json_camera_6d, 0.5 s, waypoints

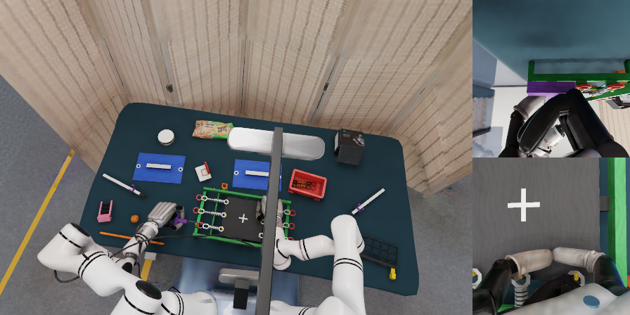R 85 226 1179, -41 45 80, 16 -82 55, 0, tips 15 98 105, 5 109 146, -8 77 94, -25 82 78, -43 75 77. L -213 251 1142, 77 42 49, 18 -87 46, 12, tips 16 97 111, 44 110 138, 34 76 79, 51 74 70, 61 80 51. Camera 1205, 2 -46 -89
{"right": {"position": [0.085, 0.226, 1.179], "rotation": [-0.899, -0.351, -0.260, 0.163, -0.822, 0.546], "gripper": 0.000, "thumb": [0.015, 0.098, 0.105], "index": [0.005, 0.109, 0.146], "middle": [-0.008, 0.077, 0.094], "ring": [-0.025, 0.082, 0.078], "little": [-0.043, 0.075, 0.077]}, "left": {"position": [-0.213, 0.251, 1.142], "rotation": [-0.612, 0.262, 0.746, 0.183, -0.871, 0.456], "gripper": 0.012, "thumb": [0.016, 0.097, 0.111], "index": [0.044, 0.110, 0.138], "middle": [0.034, 0.076, 0.079], "ring": [0.051, 0.074, 0.070], "little": [0.061, 0.080, 0.051]}}

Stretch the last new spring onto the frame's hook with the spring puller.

{"right": {"position": [0.086, 0.229, 1.180], "rotation": [-0.901, -0.351, -0.256, 0.161, -0.817, 0.553], "gripper": 0.000, "thumb": [0.015, 0.098, 0.106], "index": [0.005, 0.108, 0.146], "middle": [-0.008, 0.077, 0.094], "ring": [-0.025, 0.082, 0.078], "little": [-0.043, 0.075, 0.077]}, "left": {"position": [-0.216, 0.254, 1.146], "rotation": [-0.605, 0.276, 0.746, 0.166, -0.873, 0.458], "gripper": 0.000, "thumb": [0.016, 0.097, 0.111], "index": [0.044, 0.110, 0.138], "middle": [0.034, 0.076, 0.079], "ring": [0.051, 0.074, 0.070], "little": [0.061, 0.080, 0.051]}}
